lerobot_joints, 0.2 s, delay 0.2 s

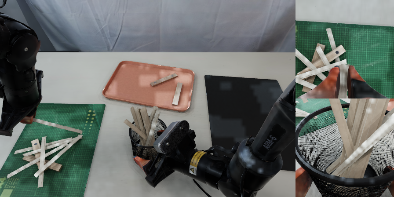R joints 45 116 -21 -6 -64 2, 253 -17 36, 57 69 -45, 77 -64 -1, 87. L joints -11 95 -60 19 65 -116, 282 274 120, 6 32 -94, 100 -2 6, 6. Camera -12 -14 483, 70 1 -72, 0 -100 -1
{"right_j1.pos": 45.4, "right_j2.pos": 116.5, "right_j3.pos": -21.0, "right_j4.pos": -5.9, "right_j5.pos": -64.1, "right_j6.pos": 2.2, "right_grip.pos": 87, "left_j1.pos": -11.1, "left_j2.pos": 94.8, "left_j3.pos": -59.7, "left_j4.pos": 19.0, "left_j5.pos": 65.2, "left_j6.pos": -116.5, "left_grip.pos": 6}

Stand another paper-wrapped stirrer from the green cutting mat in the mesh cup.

{"right_j1.pos": 45.4, "right_j2.pos": 116.5, "right_j3.pos": -21.0, "right_j4.pos": -5.9, "right_j5.pos": -64.1, "right_j6.pos": 2.2, "right_grip.pos": 78, "left_j1.pos": -11.2, "left_j2.pos": 93.9, "left_j3.pos": -60.0, "left_j4.pos": 19.5, "left_j5.pos": 66.0, "left_j6.pos": -116.5, "left_grip.pos": 0}
